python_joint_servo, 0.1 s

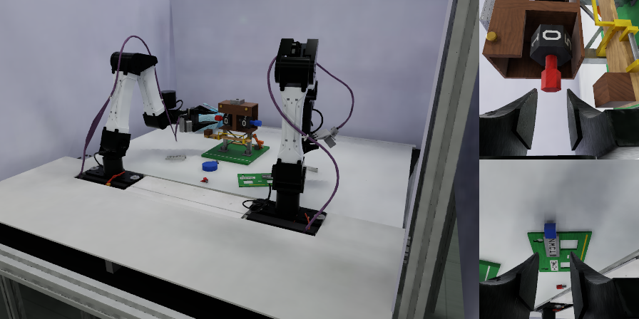R joints 11 90 58 -58 0 72, 238 -223 63, 0 0 -100, -87 -49 0, 36. L joints -4 109 34 75 71 88, 379 132 135, 26 -96 -1, -6 0 -100, 34. Camera -878 -591 513, 84 41 -36, 44 -90 0
right.servo_j([0.186, 1.565, 1.016, -1.018, -0.005, 1.254])
right.gripper.move(0.036)
left.servo_j([-0.067, 1.911, 0.586, 1.306, 1.242, 1.532])
left.gripper.move(0.034)

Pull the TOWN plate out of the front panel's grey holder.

right.servo_j([0.209, 1.623, 0.943, -0.882, -0.005, 1.280])
left.servo_j([0.009, 1.880, 0.538, 1.309, 1.329, 1.542])
left.gripper.move(0.033)
